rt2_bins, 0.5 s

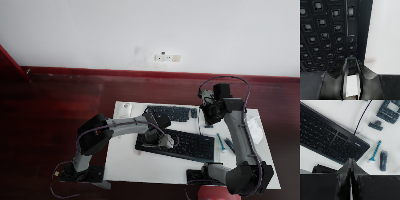R 231 -293 181, 31 14 -94, 41 -91 0, 0. L 153 -7 30, -16 -15 -98, -98 16 13, 14. Camera -135 -7 988, 51 -1 -86, 3 -100 2

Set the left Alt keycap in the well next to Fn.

0 128 128 128 128 128 128 255 128 127 128 126 126 127 169
